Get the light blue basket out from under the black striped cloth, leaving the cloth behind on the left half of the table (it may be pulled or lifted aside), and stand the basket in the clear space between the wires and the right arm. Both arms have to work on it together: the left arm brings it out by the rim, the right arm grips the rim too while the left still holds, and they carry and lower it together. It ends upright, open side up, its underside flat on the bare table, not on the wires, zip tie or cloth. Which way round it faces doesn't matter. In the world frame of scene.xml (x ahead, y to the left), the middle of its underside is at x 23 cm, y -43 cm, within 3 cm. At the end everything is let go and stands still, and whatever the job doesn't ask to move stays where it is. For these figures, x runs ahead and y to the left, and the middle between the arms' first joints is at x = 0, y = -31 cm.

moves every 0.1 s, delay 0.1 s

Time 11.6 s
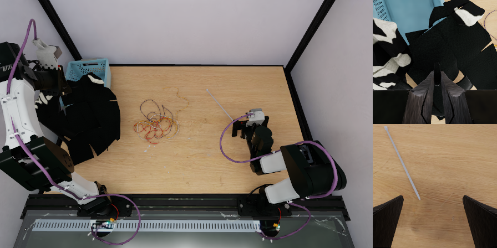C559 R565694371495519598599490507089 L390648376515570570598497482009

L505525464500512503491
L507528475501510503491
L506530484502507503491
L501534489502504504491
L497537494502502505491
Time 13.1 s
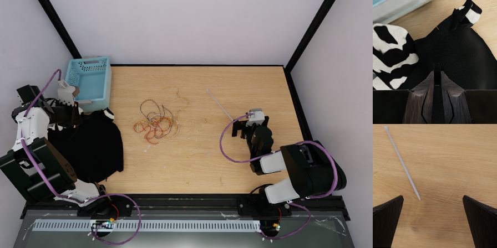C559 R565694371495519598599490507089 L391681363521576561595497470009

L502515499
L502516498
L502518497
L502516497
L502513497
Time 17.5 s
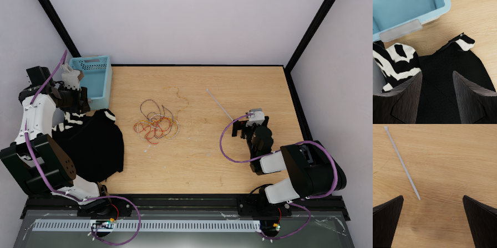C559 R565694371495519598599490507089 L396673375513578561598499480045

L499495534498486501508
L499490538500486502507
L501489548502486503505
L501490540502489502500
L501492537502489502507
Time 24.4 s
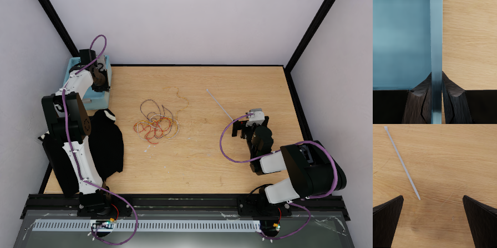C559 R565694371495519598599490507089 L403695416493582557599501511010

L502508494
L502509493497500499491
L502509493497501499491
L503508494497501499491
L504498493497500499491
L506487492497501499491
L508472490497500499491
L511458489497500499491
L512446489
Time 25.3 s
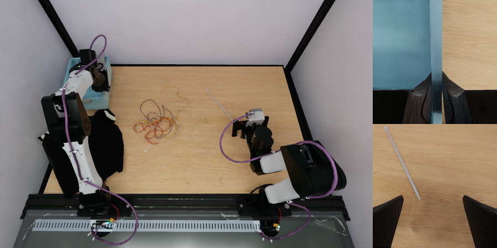C559 R565694371495519598599490507089 L403694415493582557599501512010

L516439489
L519434489
L522430488503501501491
L516438490504501501491
L521442489505507502491
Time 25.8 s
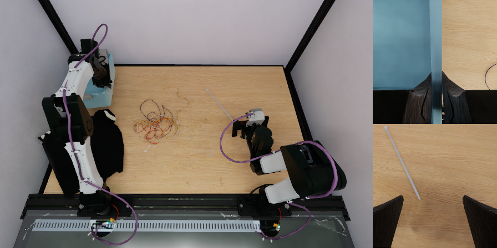C559 R565694371495519598599490507089 L409684413495586552599499511009

L527449485506513502491
L527455485505514502491
L534459485506518502491
L541466483506520501491
L544473481505521501491
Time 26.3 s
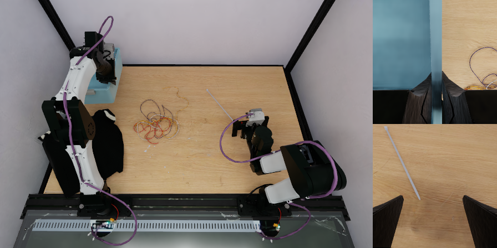C559 R565694371495519598599490507089 L420674409501585553600499500009

R499494500498500500500 L547477479504522500491
R499489500495499500500 L546477482506522500491
R498484500493499499500 L544477482506522500491
R496474502490499499500 L543476480507522500491
R494475500484498499500 L543474480508523500491
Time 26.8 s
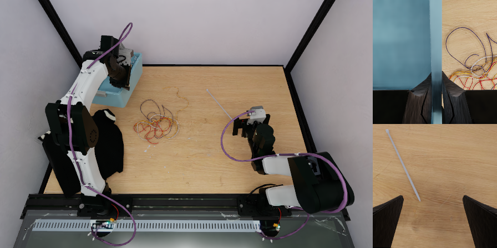C559 R565689371495520598599490507089 L437674401513587548597498477009

R495480497479498498500 L540475479508522499491
R494483493475497498493 L539475477508522499491
R494489490472497498493 L538476475509522498491
R493492487472497498495 L535477475508522498491
R491490486472497499500 L535477472508522497491
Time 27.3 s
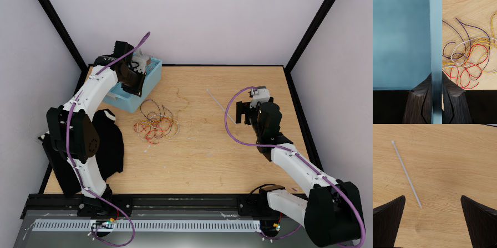C559 R563673374494534594599489510083 L452674391524587544590498456009

R488488485473497499500 L534477471508523497491
R486488486474497499500 L532479469508522497491
R483491485474497499493 L531480465508523497491
R482493484474498499493 L530480464508523497491
R482493484474498499495 L528481463507522497491
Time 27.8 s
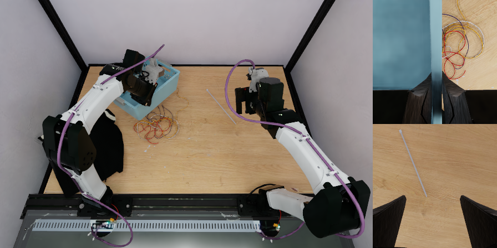C559 R559662374492555583598490516079 L463673378534586538578497437009

R479492485475499499500 L528481462507522496491
R478493484476499498500 L527483461507523496491
R476494483476499498500 L526485459506523496491
R475496483476499498493 L527484459506523496491
R475496483476500497493 L528485459506523496491
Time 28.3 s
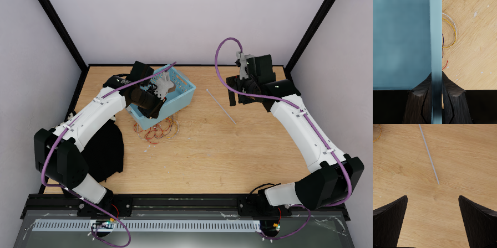C559 R550655374489572568597494522075 L472672362542586530561498421009

R474497483476501497495 L527486458505522496491
R483501482481501497500 L519487470504517496491
R485503482483502497500 L516487473504515496491
R487504481484502497500 L514488475503514496491
R484500486485501498500 L513490473503514496491
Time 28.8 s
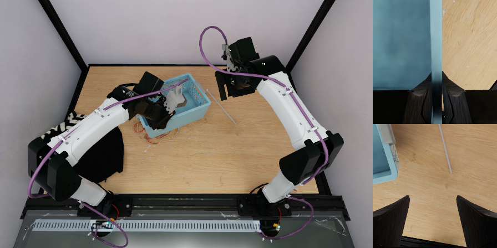C559 R540652373489585552597497525070 L480671350548585523545498411009

R483500488487501498500 L514489474503514496491
R487503486487501498500 L512489477503513496491
R492503486489501498500 L509488483503510496491
R493502487491501499495 L507489485502509496491
R493502488492501499495 L507490486502509496491
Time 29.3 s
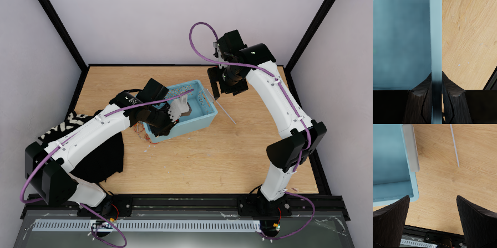C559 R535651372490590543597499525069 L483671343550585518536499407009

R492501489492500499500 L507490486502509496491
R491501490493500499500 L507490485502509497491
R491502490492500499500 L507489485502509496491
R493503489493500499500 L506489486502508496491
R495502490494501499500 L503489489502507496491
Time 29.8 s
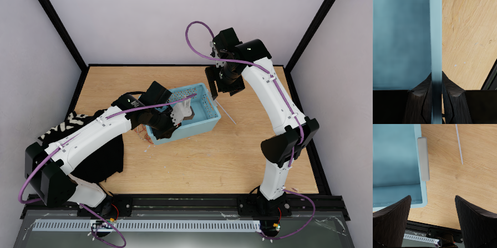C559 R532651372490591539597500526065 L485672340551585516531499405009

R497503490495501499500 L502489491502506496491
R498502491496501499500 L502489493502506496491
R498502493496500499500 L502489493502506497491
R498502493496500499500 L502489493502506497491
R498502493497500499500 L502489493502505497491
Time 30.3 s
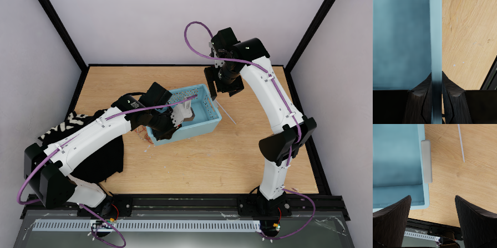C559 R532651371490592537597500525065 L485671339551584515530499405009

R498502493497500499500 L502489494502505496491
R498502493497500499500 L502489494502505496491
R498502493497500499500 L502489494502505496491
R498502493497500499500 L502489494502505496491
R498502493497500499500 L502489494502505496491
R498502493497500499500 L502489494502505496491
R499502494497500499500 L501490495502504497491
R500501496 L501493496501503498491
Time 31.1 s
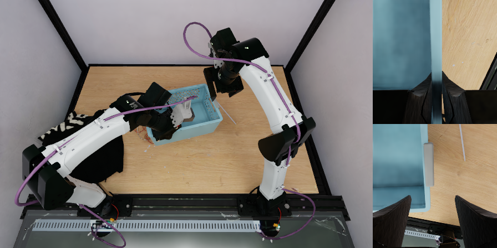C559 R531651370491593536597500526065 L486670338553583515528499404009

R500501498 L501498498
hold
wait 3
R499509504
R497518507
R496530512500500500494
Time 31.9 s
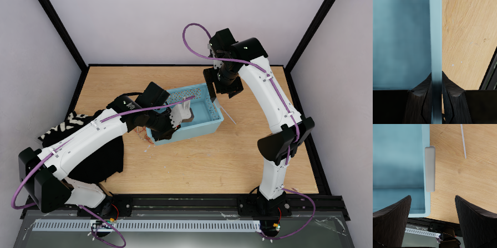C559 R531652369491593534597500526065 L486668338555582514526499403009

R495535514501500500494
R494529516503500502500
R494515515505500503500
R495509514506500503500
R496508513505500502500
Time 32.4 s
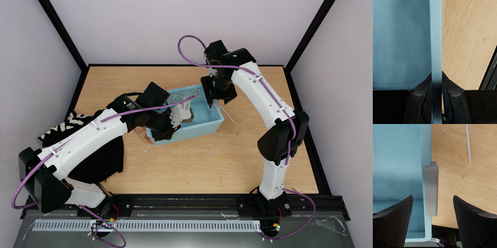C559 R529664372493595531597499526060 L486669337555582514526499403009

R498512510503500502500
R499511509
R500511507
R500510507
R501510507
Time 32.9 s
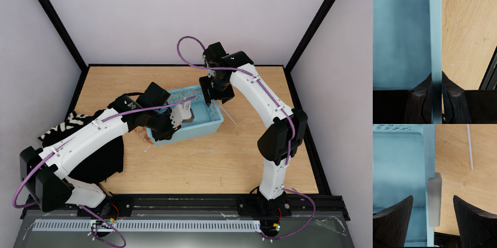C559 R528667374491594533597500526060 L486669337554583514526499403009

R501510507
R501512507
R502511506
R502509505501500500460
R503507504501500500460
